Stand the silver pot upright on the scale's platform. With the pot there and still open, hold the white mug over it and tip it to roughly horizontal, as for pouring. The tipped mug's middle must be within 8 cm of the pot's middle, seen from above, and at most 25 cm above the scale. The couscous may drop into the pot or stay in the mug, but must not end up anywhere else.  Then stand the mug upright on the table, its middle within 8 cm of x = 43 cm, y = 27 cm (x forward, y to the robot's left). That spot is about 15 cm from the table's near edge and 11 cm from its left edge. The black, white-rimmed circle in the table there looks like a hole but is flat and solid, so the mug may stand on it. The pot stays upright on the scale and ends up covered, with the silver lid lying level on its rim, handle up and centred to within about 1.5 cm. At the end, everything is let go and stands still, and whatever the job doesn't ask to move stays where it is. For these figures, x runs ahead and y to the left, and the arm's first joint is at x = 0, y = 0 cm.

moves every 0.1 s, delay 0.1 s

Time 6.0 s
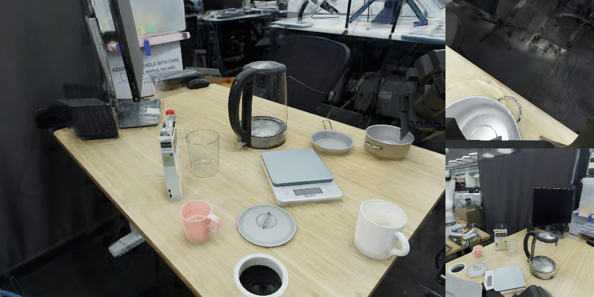C530 R627604434518573566597499475048

R497506506501497500495
R497506507501497500500
R497506506501497500500
R496503505501497501500
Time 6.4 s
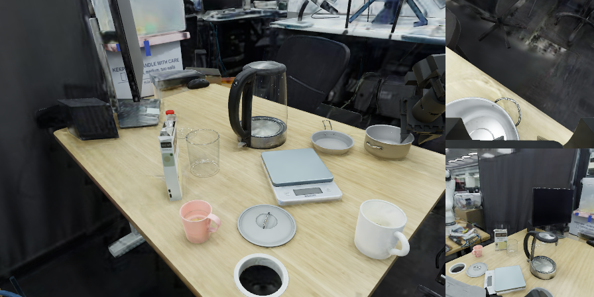C530 R628606435519573566597498474042

R496501504501497501500
R496498504501497501500
R497498504501497501500
R497499503501497501500
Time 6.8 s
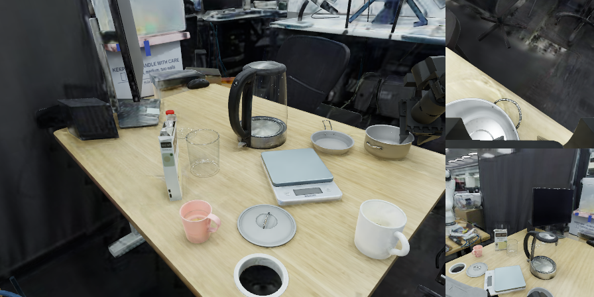C530 R628607435519573566597498474042

R497500502
R497500502
R497500500
R498500500
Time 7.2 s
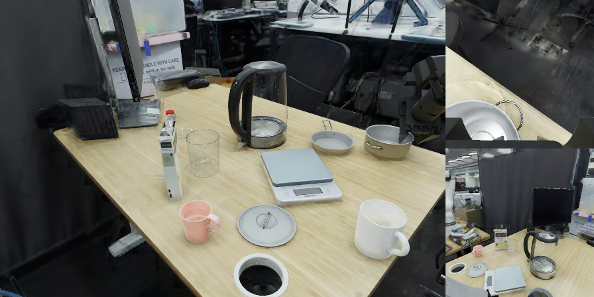C530 R627607436517573567597499476042

hold
hold
hold
hold
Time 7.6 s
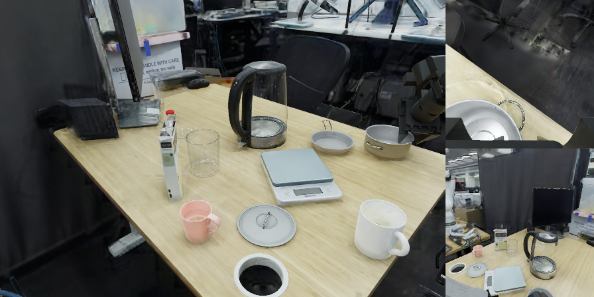C530 R627607436516573567597499477042

R500500500500500500460
R500500500500500499460
R500500500500500499473
R500500500500500500494
